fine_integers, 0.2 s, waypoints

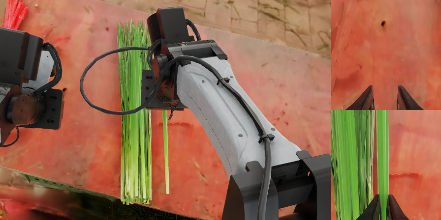R 382 -15 123, 35 5 -93, 21 -98 2, 9. L 298 200 131, 49 4 -87, 13 -99 2, 25. Camera 4 -9 718, 51 -2 -86, 19 -97 13
38233,-1489,12255,-30552,-3241,-5674,919,29778,19966,13070,-30205,-2019,-7960,2542

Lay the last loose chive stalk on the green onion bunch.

38458,2373,14422,-30203,-3272,-6360,816,30354,22312,14365,-30384,-271,-7991,2578
